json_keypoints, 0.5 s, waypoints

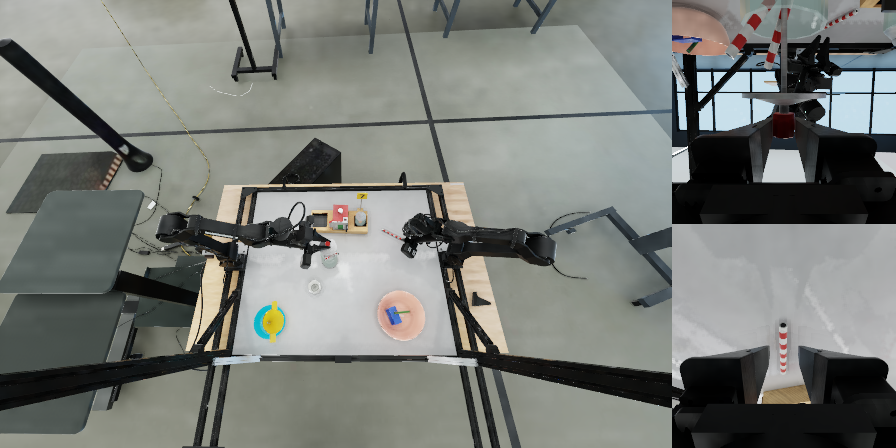R 96 -276 36, 27 45 -85, -86 51 -1, 25. L 6 51 207, -3 -94 -33, 100 -3 -1, 18. Camera -295 0 1026, 42 2 -91, 0 -100 -3
{"right": {"points": [63.2, -329.4, 138.2, 115.4, -287.0, 36.3, 76.8, -264.2, 35.9]}, "left": {"points": [9.6, 164.3, 247.3, 24.8, 50.7, 207.1, -13.6, 52.0, 207.3]}}

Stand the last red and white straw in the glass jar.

{"right": {"points": [70.4, -318.1, 117.1, 123.1, -275.7, 15.4, 83.6, -252.2, 15.1]}, "left": {"points": [9.6, 164.4, 247.3, 15.5, 51.0, 207.1, -4.5, 51.7, 207.2]}}
